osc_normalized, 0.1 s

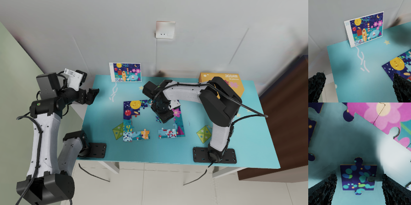R 187 -56 13, -1 -1 -100, -79 -62 2, 64. L 231 282 198, 76 -33 -57, -39 -92 1, 94. Camera -195 -25 826, 50 1 -87, 4 -100 1

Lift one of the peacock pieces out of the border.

[0.027, 0.031, 0.096, 0.071, -0.052, 0.008, -0.39, 0.000, 0.000, 0.000, 0.000, 0.000, 0.000, -1.00]
